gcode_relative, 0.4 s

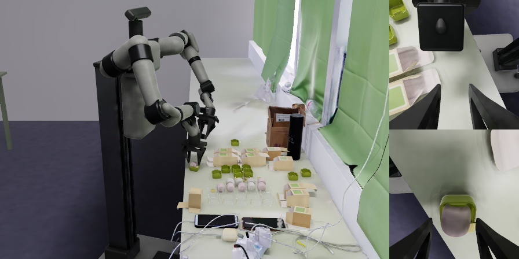R 280 21 41, -1 1 -100, 100 -7 -1, 47. L 278 173 117, -4 -64 -77, -100 5 0, 30. Base. Camera 847 -1666 844, -30 89 -34, 95 32 0

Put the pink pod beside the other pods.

T1 G91 G1 X4.0 Y-0.4 Z-4.1 A-0.1 B-0.8 C-0.1 S36.6
T2 G91 G1 X0.0 Y0.0 Z0.0 A0.0 B0.0 C0.0 S30.8
